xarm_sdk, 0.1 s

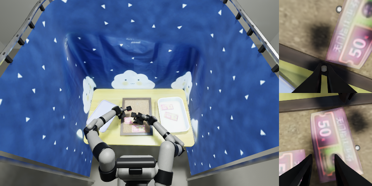R 450 28 34, 6 68 -73, 99 -11 -1, 33. L 499 135 38, 8 -18 -98, -92 -38 0, 8. Camera -112 -25 1343, 56 0 -83, -2 -100 -1
right.set_servo_cartesian([449.9, 28.4, 34.3, -178.9, -43.2, 83.1])
right.set_gripper_position(310)
left.set_servo_cartesian([498.8, 134.8, 38.4, -179.7, -11.5, -67.5])
left.set_gripper_position(76)

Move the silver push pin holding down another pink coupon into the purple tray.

right.set_servo_cartesian([455.3, 35.7, 42.4, -180.0, -40.3, 85.8])
right.set_gripper_position(695)
left.set_servo_cartesian([496.5, 156.6, 38.5, -179.9, -11.9, -67.0])
left.set_gripper_position(33)
